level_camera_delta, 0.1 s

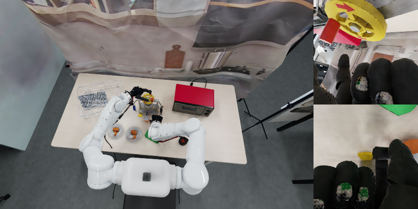R -25 1264 502, -59 79 15, -53 -23 -82, 11, tips 3 -143 189, 7 -164 182, -4 -127 90, 6 -125 86, 10 -127 69. L -51 1023 600, 78 57 -26, 32 0 95, 42, tips -35 132 191, -28 181 186, -11 134 94, -1 132 79, 10 126 67. Camera 1305, 1 89 46, 100 -1 0

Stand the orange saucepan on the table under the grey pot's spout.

R498501508500500500489t499500500i500500500l500500500 L500500500500500500499t500500500i500500500r500500500
